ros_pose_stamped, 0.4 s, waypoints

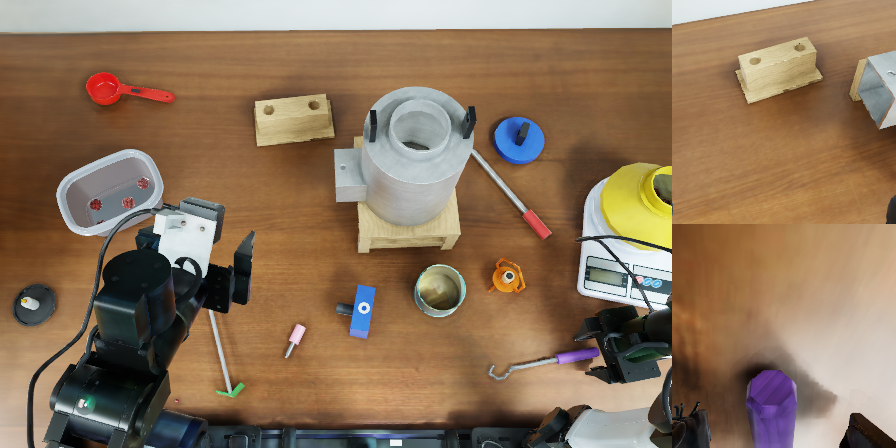R 142 -341 21, -7 31 -95, -98 -20 1, 41. L 254 186 262, 84 -20 -50, -24 -97 -1, 85. Camera 30 33 898, 35 1 -94, 1 -100 -1
right_pose: {position: {x: 0.1417, y: -0.3412, z: 0.0213}, orientation: {x: -0.763, y: 0.626, z: 0.127, w: 0.096}}
right_gripper: {position: 0.0412}
left_pose: {position: {x: 0.2537, y: 0.1861, z: 0.2618}, orientation: {x: 0.860, y: -0.108, z: 0.496, w: 0.055}}
left_gripper: {position: 0.0847}

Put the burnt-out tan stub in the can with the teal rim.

right_pose: {position: {x: 0.1646, y: -0.3173, z: 0.0755}, orientation: {x: -0.794, y: 0.600, z: 0.049, w: 0.085}}
right_gripper: {position: 0.0420}
left_pose: {position: {x: 0.2538, y: 0.1861, z: 0.2621}, orientation: {x: 0.860, y: -0.108, z: 0.496, w: 0.055}}
left_gripper: {position: 0.0846}
